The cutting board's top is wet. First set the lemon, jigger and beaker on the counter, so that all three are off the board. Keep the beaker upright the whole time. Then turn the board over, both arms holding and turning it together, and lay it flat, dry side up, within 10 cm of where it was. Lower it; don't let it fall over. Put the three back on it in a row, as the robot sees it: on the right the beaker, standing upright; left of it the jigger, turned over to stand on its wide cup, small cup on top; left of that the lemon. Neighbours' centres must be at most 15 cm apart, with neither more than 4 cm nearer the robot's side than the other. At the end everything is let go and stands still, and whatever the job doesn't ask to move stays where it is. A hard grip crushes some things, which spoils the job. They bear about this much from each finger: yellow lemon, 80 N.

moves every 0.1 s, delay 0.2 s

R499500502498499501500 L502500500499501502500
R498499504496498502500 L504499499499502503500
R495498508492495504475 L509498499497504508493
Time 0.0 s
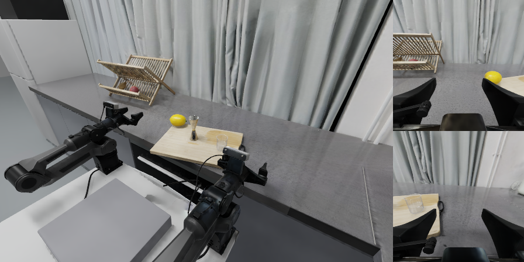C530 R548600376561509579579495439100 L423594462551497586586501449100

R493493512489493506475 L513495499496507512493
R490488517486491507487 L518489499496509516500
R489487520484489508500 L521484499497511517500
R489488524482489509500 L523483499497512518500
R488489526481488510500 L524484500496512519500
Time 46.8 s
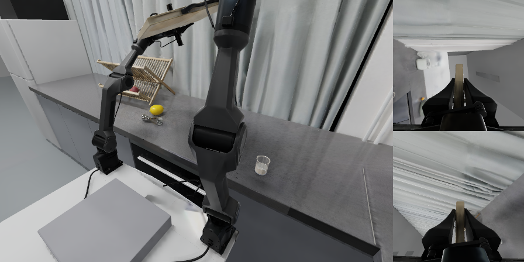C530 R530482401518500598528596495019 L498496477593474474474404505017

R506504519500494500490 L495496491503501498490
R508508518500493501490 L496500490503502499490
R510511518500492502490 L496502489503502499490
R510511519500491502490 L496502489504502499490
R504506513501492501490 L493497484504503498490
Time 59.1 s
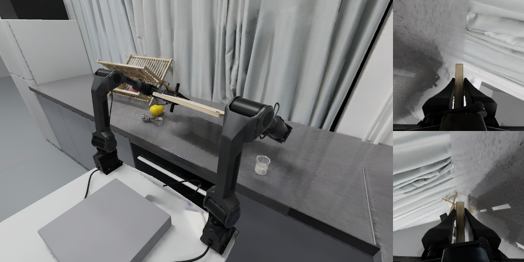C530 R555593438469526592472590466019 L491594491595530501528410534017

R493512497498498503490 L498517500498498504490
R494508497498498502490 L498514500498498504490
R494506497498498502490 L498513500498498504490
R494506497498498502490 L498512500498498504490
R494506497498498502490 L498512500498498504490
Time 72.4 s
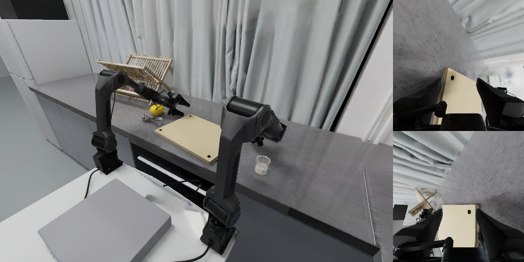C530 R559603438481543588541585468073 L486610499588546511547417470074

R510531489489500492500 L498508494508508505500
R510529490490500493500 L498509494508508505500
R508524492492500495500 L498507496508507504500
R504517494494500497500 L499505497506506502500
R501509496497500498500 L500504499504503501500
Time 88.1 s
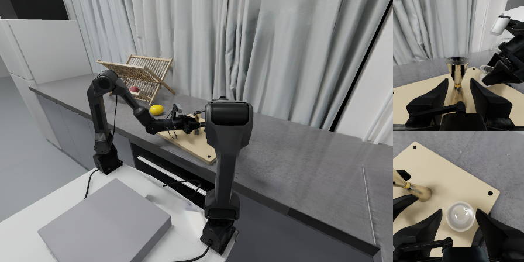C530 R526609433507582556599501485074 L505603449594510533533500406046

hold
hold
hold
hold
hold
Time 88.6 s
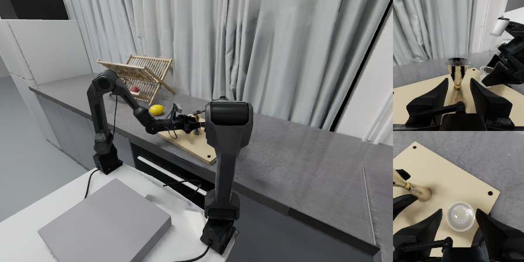C530 R526609433507582556599501485074 L505603450594509533534499406046

R500497498 L496499498
R500494496 L492498497
R499487491 L483495494
R499482486 L475491492
R498476480 L468490493500499502540
R497472477 L463492496499498504540
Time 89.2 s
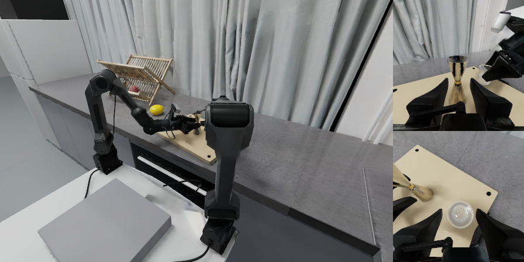C530 R526606432508582557599501485074 L502603448594510534534500406046

R497468474 L465497504498497508532
R496466473497499501500 L469504510497496511513
R497477480497499501500 L480507510497496510500
R496478481497498501500 L482510517497495513500
R496478480497498501500 L482512523496494516500
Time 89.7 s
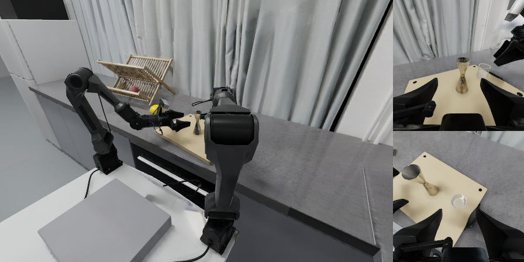C530 R526593423508581558599501485074 L489598448592515536537500407092

R497480482497498501500 L481511529495492518500
R498484486497498501500 L483508530494493519500
R499493492497499501500 L482507532494493519500
R499500496497500501500 L480507533493493520500
R499503499497500501500 L478507534493494521500
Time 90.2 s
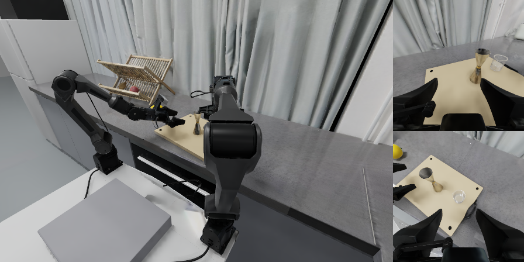C530 R525583417507581558599500488074 L480601458583535544546503411092

R499504500497500501500 L476506535493494522500
R499504500 L473505535492495521500
R499504500 L471505535491496521500
R499504501 L478507525492497516500
R499504501 L478509524490497515500
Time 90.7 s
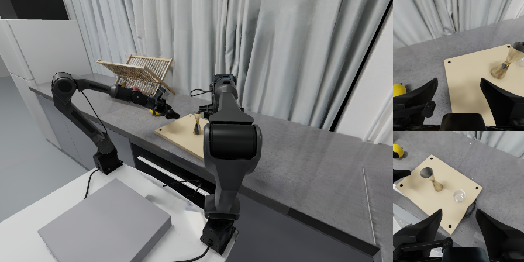C530 R525582416507582557599500488074 L471600473567557548553509416092

R500503501 L474510526489497516500
R500502500 L473509526490498517500
L471509525489498516500
L469509525488498516500
L467509526487498516500
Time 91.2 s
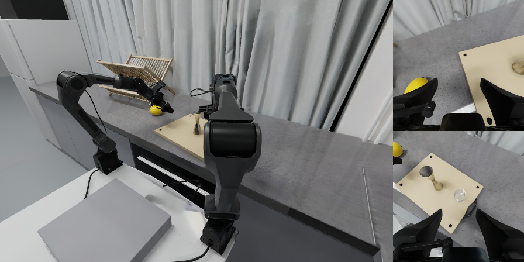C530 R525583416506583556599501488074 L461600485552572546555512417092

L465509526487499516500
L464509524487499516500
L464509522487499515500
L472509513488499511500
L475509508489499509500
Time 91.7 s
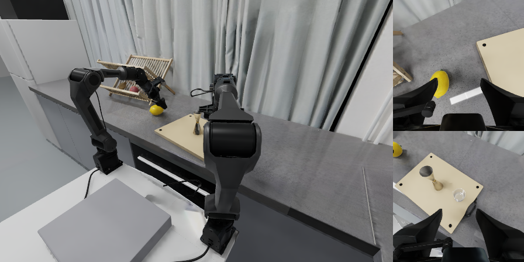C530 R525583416506583556599500488074 L449600499536584540555515418092

L477508505489499508500
L479507504489500508500
L480507502490500507500
L483507499490500506500
L485506496491499505500
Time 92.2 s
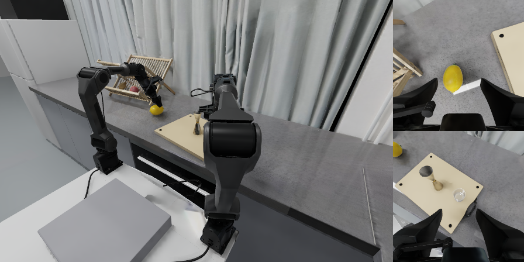C530 R525583416506583556599500488074 L441601507527590535554516418092

L487505494491499504500
L487505494491499504500
L487505494491500504500
L487505494491500504500
L488505492492500503500
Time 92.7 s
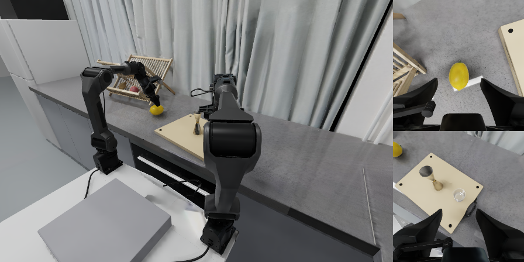C530 R525583416506583556599500488074 L438601510523592532554515417092

L491505490492499502500
L493504488492499502500
L494504488492499502500
L494504488493499502500
L494504488493499502500
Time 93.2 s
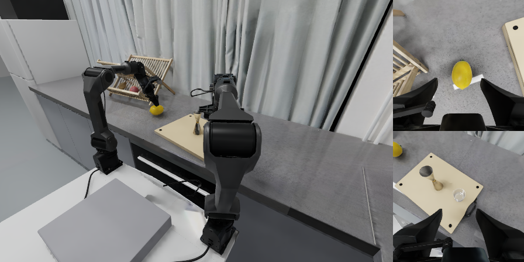C530 R525583416506583556599500488074 L436602512522593531554515417092

L495503489494499501500
L496502491495499501500
L498501495497500500500
L499500497
hold
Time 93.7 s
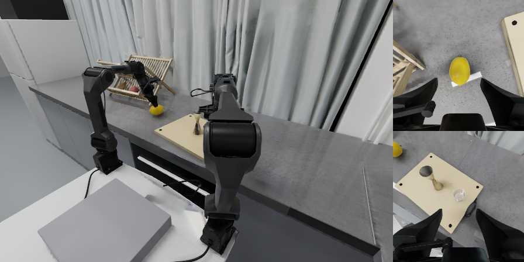C530 R525583416506583556599500488074 L435603509520595526554512417092

hold
hold
hold
L502503500
L502506502
L504514504
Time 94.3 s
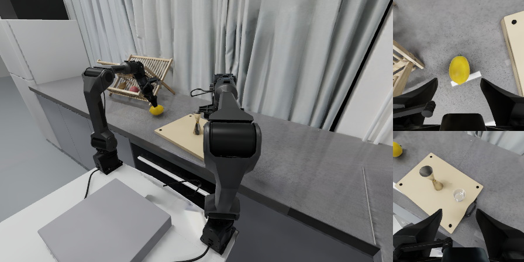C530 R525583416506583556599500488074 L434603509520595525554511417092

L505522506
L506530508
L507533509
L508531508
L509527507
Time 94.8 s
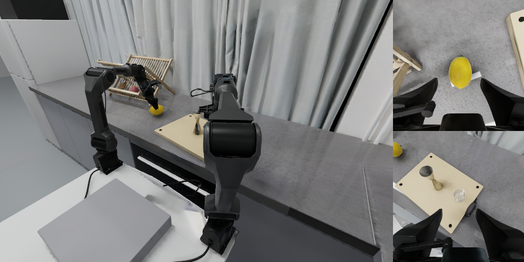C530 R525583416506583556599500488074 L435608511520595525555511417092

L508520504
L506515503
L505509501501502500460
L504506500501502500460
L503505499500501500469
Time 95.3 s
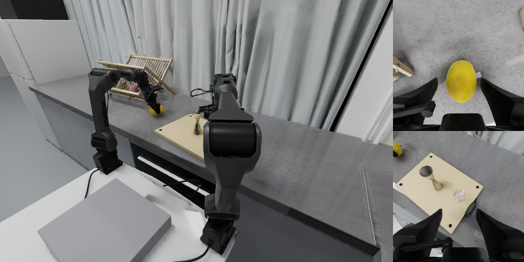C530 R525583416506583556599500488074 L436616513520595525555511417085

L502504499500501500487
L502504499500500500490
L502504499500500500490
L502503499500500500490
L502500499
L502496499
L502491499
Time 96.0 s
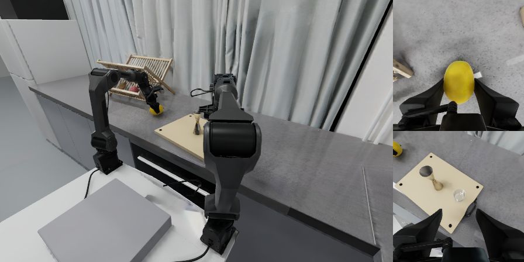C530 R525583416506583556599500488074 L437617513520595525554511416058

L501486499
L501483498
L500481500
L500482502
L500485502
L499487502
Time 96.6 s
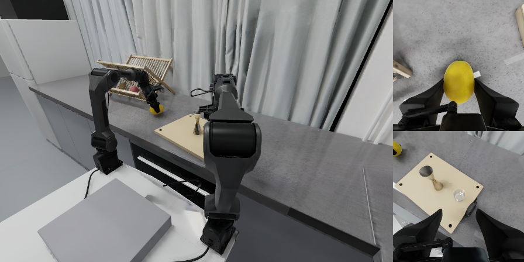C530 R525583416506583556599500488074 L437615512520595523553509416058

L499488502
L499488502
L499488502
L499489502
L499491501
L499495501
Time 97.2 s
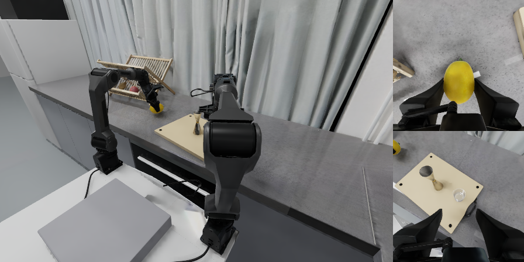C530 R525583416506583556599500488074 L438614512520595523554509416058

L499498501
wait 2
L504499496500501500490
L508497492
L518494482500504500490
L526493474499505501490
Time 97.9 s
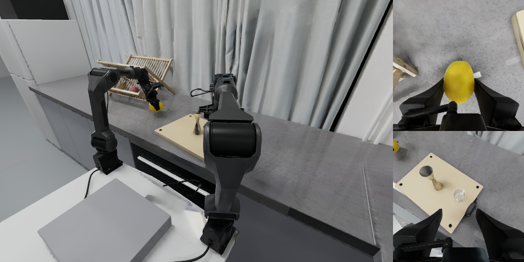C530 R525583416506583556599500488074 L438611512520595525554511416058

L521497477498505501490
L521499474498504501490
L522500472498505501490
L525499468498505501490
L527498466498506501490
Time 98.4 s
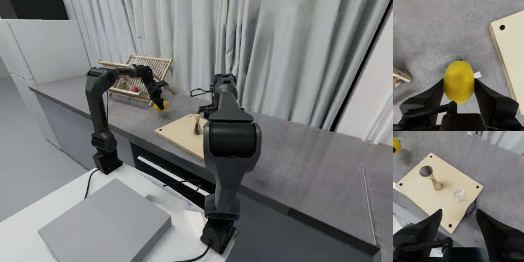C530 R525583416506583556599500488074 L447607505522594524548511413058

L527499465498506501490
L525500466498506501490
L525502466498506502490
L525503466499506502490
L524504466499506502490
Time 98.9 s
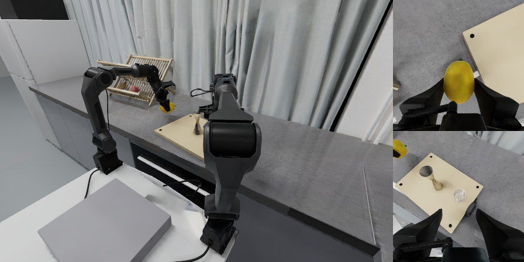C530 R525583416506583556599500488074 L459604491524594522540511409058

L524506466499506501490
L524508465499506501490
L523509467499506502490
L521512472500505501490
L518515477500504501490
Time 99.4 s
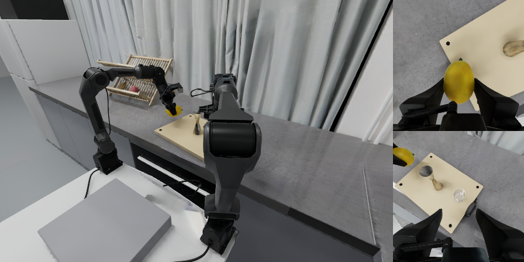C530 R525583416506583556599500488074 L470603477526595519532510406058

L514517482500503501490
L510514488
L508516493501502501490
L506518496
L504519498
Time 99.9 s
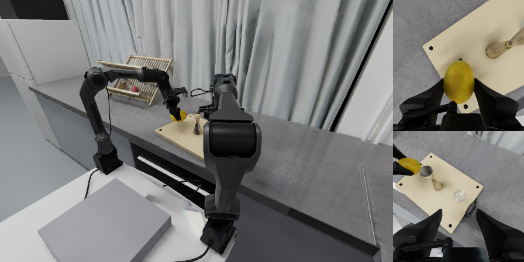C530 R525583416506583556599500488074 L476605467528595517527509404058

L504519498
L503517499
L502518500
L502519501
L501518502
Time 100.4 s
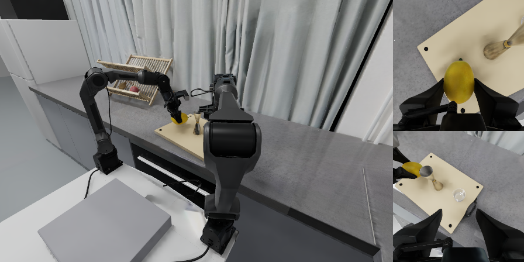C530 R525583416506583556599500488074 L478608465528594517527510404058

L501516502
L501514502
L501513502500502502536
L500512502500502502536
L500512502501502502524
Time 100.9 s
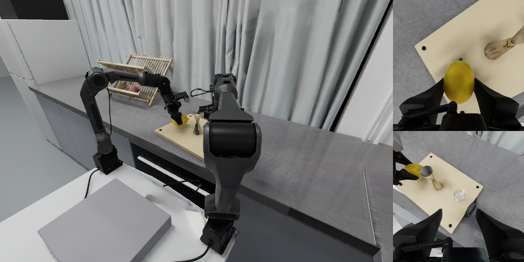C530 R525583416506583556599500488074 L478610465528594517527510404063

L499513502
L499513502500501503500
L498512501500501503500
L498509500
L499505500
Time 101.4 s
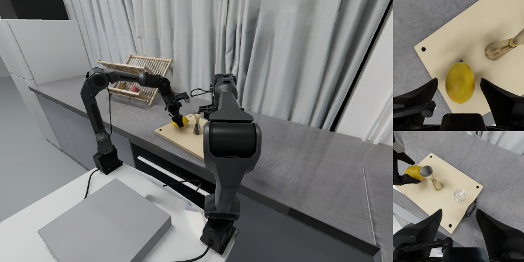C530 R525583416506583556599500488074 L478611466529594518526510404092

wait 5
L499496499
L498493499
L495484497
L493475496
L490463494
